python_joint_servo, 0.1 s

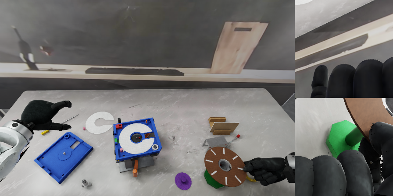R joints -95 -24 77 -76 35 32 58, 336 -360 116, 25 97 3, 1 -4 100, 0, tips 12 -142 176, 15 -144 174, 2 -129 114, 45 -151 89, 21 -128 75. L joints 61 -2 -27 -115 28 25 18, 474 315 225, 38 -36 -85, 92 17 34, 69, tips -52 114 210, -45 193 197, -16 130 115, -2 131 104, 11 127 97. Camera 86 -10 711, 72 0 -70, 1 -100 1
right.servo_j([-1.653, -0.420, 1.340, -1.319, 0.603, 0.559, 1.010])
right.gripper.move(0.000)
right.move_thumb(0.012, -0.142, 0.176)
right.move_index(0.015, -0.144, 0.174)
right.move_middle(0.002, -0.129, 0.114)
right.move_ring(0.045, -0.151, 0.089)
right.move_little(0.021, -0.128, 0.075)
left.servo_j([1.059, -0.038, -0.467, -2.010, 0.482, 0.438, 0.314])
left.gripper.move(0.069)
left.move_thumb(-0.052, 0.114, 0.210)
left.move_index(-0.045, 0.193, 0.197)
left.move_middle(-0.016, 0.130, 0.115)
left.move_ring(-0.002, 0.131, 0.104)
left.move_little(0.011, 0.127, 0.097)

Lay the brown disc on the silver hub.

right.servo_j([-1.640, -0.437, 1.324, -1.302, 0.588, 0.547, 1.010])
right.move_thumb(0.011, -0.142, 0.177)
left.gripper.move(0.070)
left.move_thumb(-0.051, 0.114, 0.210)
left.move_index(-0.044, 0.192, 0.198)
